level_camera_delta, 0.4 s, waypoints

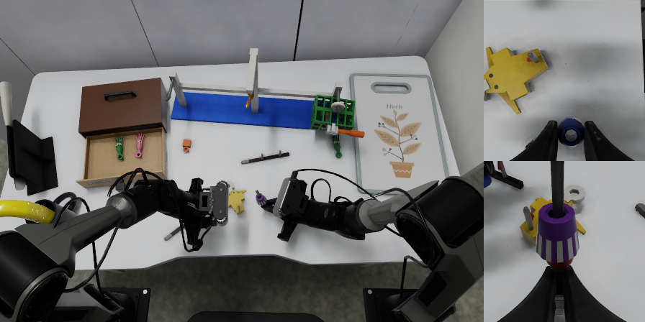R 28 806 231, -77 56 30, 36 0 93, 5. L -105 788 197, 36 93 -1, 0 -1 -100, 20. Camera 844, -4 92 40, 100 4 0

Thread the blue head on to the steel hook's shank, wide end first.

R500500500500500500495 L567412535493487483480
